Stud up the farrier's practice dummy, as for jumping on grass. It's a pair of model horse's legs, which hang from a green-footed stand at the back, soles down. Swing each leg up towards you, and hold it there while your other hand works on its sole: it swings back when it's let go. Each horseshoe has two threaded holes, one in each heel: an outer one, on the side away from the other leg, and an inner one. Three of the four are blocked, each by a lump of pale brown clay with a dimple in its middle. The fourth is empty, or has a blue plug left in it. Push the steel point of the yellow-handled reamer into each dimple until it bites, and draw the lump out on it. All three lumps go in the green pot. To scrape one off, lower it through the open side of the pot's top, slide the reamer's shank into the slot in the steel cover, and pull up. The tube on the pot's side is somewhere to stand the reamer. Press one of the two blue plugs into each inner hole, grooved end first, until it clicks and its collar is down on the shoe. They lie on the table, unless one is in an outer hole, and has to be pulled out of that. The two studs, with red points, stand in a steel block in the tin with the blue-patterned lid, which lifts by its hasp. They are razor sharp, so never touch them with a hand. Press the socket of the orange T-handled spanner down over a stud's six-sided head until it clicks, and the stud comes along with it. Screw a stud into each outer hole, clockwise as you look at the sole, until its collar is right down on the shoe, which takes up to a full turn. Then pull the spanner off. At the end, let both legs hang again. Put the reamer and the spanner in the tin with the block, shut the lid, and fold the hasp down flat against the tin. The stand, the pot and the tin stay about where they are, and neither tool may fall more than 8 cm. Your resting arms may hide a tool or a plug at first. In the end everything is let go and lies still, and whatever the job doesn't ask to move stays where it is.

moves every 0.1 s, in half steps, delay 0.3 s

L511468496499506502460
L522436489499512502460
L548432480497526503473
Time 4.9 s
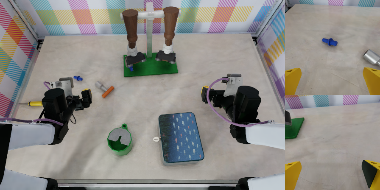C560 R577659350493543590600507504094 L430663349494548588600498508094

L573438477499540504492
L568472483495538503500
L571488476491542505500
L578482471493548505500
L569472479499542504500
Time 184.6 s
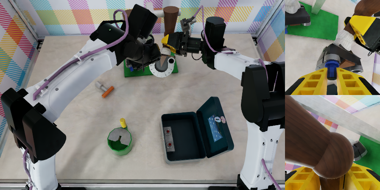C560 R521631384405513529524589539029 L511625357538580546586450514012

L484552577508478509490
L484552577508478509490
L480556572515478507490
L478558565520480504490
R501502496 L477558566518484500490
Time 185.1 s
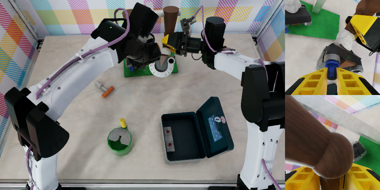C560 R521631385405513530525589539029 L511625357537582545587452515012

R501500496494498501490 L474554567516490500490
R502500494490498502490 L479546570509490502490
R501500493490498502490 L482542576503488503490
R501500493489498504490 L484542570505482504490
R502500491489496504490 L485546565510480503490
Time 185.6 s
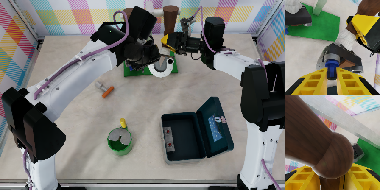C560 R520632385406513532527586543029 L511626358538580547586451514012

R500500490490496502490 L485546565513480503490
R502500488490496502490 L485548565513480503490
R502500488490496502490 L484546564513480503490
R502502488490496502490 L484546564513480503490
R503500490490496502490 L485548565513480503490
R502500488490496502490 L487548564513480503490
R502500488490496502490 L484546564513480503490
R502500488490496502490 L484546564513480503490
R502500488490496502490 L479522576521476499490
R502500488490496502490 L472496588529472496490
R500500490490496502490 L488490584530476491490
R500500490490496502490 L504482581530480486490
R500502490490496502490 L516490570527486486490
R502500491490496502490 L527500558523490485490
R502500491490496502490 L526520547514492489490
R502502491490496502490 L526540534508494494490
R502502491490496502490 L513560529502494501490
R502502491490496502490 L501580521495492506490
R502502491490496502490 L485586524493488512490
R502502491490496502490 L470592527492484516490
R502502491490496502490 L460584540496480517490
R502500491490496502490 L450576549500476518490
R502500491490496502490 L451556563509472515490
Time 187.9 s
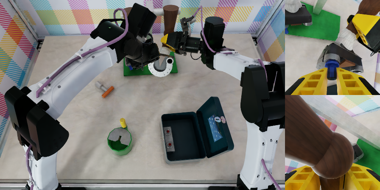C560 R520632386406513532527586543029 L510626358537581545587452514012

R502502491490496502490 L451536576515470510490
R502502491490496502490 L461516582522472502490
R502502491490496502490 L475498588528472497490
R502502491490496502490 L477506582525474497490
R501502493490496502490 L479512576523476498490
R501502493490496502490 L480518572520478498490
R501500493490496502490 L483524569518478500490
R501502493490496502490 L485528565516480500490
R501502493490496502490 L486532561514480501490
R501502493490496502490 L489536558513482500490
R501500493490496502490 L488538555512482502490
R501502493490496502490 L488538555512482502490
R501500493490498502490 L490538556512482502490
R501500493490498502490 L489538558512482502490
R501500493490498502490 L489538558512482502490
R502502494490498502490 L489538558512482502490
R502502494490498502490 L489538558512482502490
R501500493492498504490 L489538558512482502490
R501502493490498502490 L489538558512482502490
R501502493490498502490 L487538557512482502490
R501500493492498504490 L489538558512482502490
R501502493492498504490 L489538558512482502490
R502502494492498504490 L489540558512482502490
R501502493490498502490 L489538558512482502490
R501500493493498502490 L487538557512482502490
R501500493492498504490 L487538557512482502490
R501502493492498504490 L489538558512482502490
R501500493493498502490 L489538558512482502490
R502500494493498502490 L489538558512482502490
R501502493493498502490 L489538558512482502490
R501500493493498502490 L487538557512482502490
R502502494493498502490 L487538557512482502490
R501502493493498502490 L489540558512482502490
R501502493493498502490 L489538558512482502490
R501500493493498502490 L491540562515488510490
R501500493493498502490 L491542568519494521490
R502500494493498502490 L493542572521498528490
R501502496493498502490 L494546577525502533490
R501502496 L489550576523490519490
R501502496 L486550577520480504490
R501502496 L483552574515470491490
R499500494 L480554574511462483490
R501502496 L477554572508456478490
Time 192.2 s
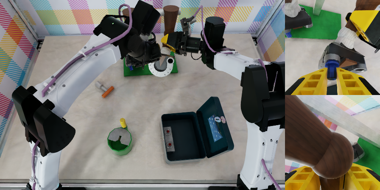C560 R520631385406513532526588541029 L511626358534584543591460506012

R501502496 L474556569503454474490
R501502496 L471558567500454472490
R499502494 L470560566499454473490
R501502496 L471558567502466488490
R501502496 L474556569506478505490
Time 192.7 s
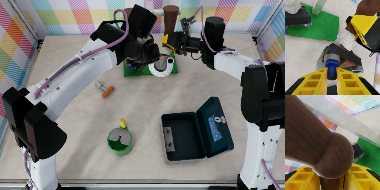C560 R520631385406513532526588541029 L511626358538580547585450515012

R501502496 L476554571510488519490
R499500494 L479552573514496527490
R500500497 L477554572515494525490
R500502497 L477556572516490521490
L479556573516484515490
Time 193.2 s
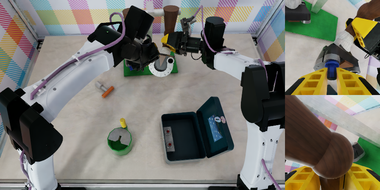C560 R521631385406513531526588540029 L511625358541579546582446520012

L479556573515482513490
L479556573515482513490
L479556573515480513490
L479556573515480513490
L478556575514480511490
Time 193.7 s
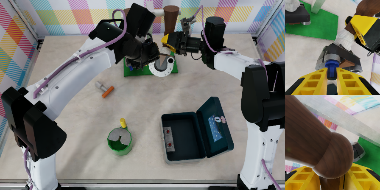C560 R521631385406513531525588540029 L511625358540580545585449515012

L478556575514480511490
L479556573514480511490
L479556573514480511490
L478556575514480511490
L479556573514480511490
L479556573514480511490
L477560566520478514490
L478564559525476513490
L477568556527474514490
L477568553527472514490
L469568557521478512490
L461568554516484508490
L459566560509488508490
L457562563505492507490
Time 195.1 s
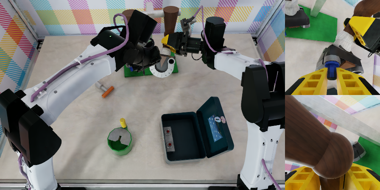C560 R521632385405513530525588540029 L512626358539577551585449512012

L459558570498492509490
L461554576495490509490
L467548579493486512490
L474548582494482513490
L479550579500476516490
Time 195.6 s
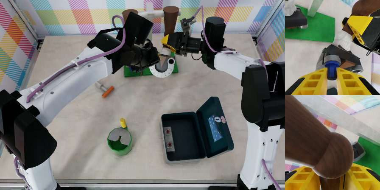C560 R521632385406513530525588540029 L511626358543575550584446509012

R500502497507498498490 L485552578504472514490
R500504497510496498490 L487558572511468514490
R500504497511496496490 L491562568517464514490
R500504497511496496490 L489566561523464513490
R498504499511498496490 L486570555525466510490
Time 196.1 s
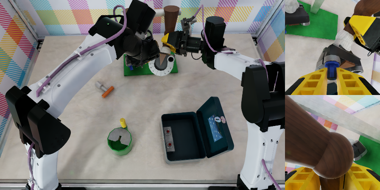C560 R521631385406513531525591535029 L511624359540581543586451514012

R497502500511498496490 L482568560524470509490
R497502500510498498490 L479568558521474509490
R499502502507500498490 L474568554521478509490
R497500500506500499490 L471570551521480509490
L472566557514482509490
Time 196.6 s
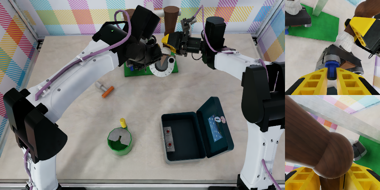C560 R521631385406514531525589537029 L512625358536579549586451516012

L471562561507484511490
L471558564504486511490
L471558564504486511490
L469558563504484511490
L469558563505482509490
